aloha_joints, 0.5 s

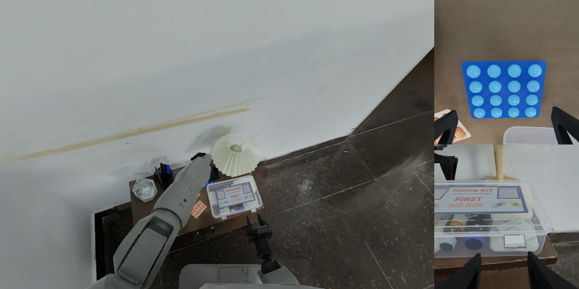R joints 18 -3 18 57 1 39 -7, 360 -88 46, 96 20 -21, 20 -98 0, 44. L joints 21 6 -28 -42 70 46 -43, 534 129 25, -1 -2 -100, 31 -95 1, 89. Torso joints -340. Base. Camera 159 59 1020, 51 1 -86, 1 -100 -1
[0.359, 0.098, -0.490, -0.730, 1.228, 0.798, -0.749, 0.99, 0.317, -0.060, 0.315, 1.001, 0.018, 0.682, -0.130, 0.49, -0.340, 0.000, 0.000, 0.000]

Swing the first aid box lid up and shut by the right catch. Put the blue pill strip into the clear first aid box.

[0.390, 0.090, -0.505, -0.667, 1.214, 0.786, -0.716, 0.99, 0.316, -0.061, 0.307, 1.001, 0.018, 0.682, -0.130, 0.51, -0.340, 0.000, 0.000, 0.000]
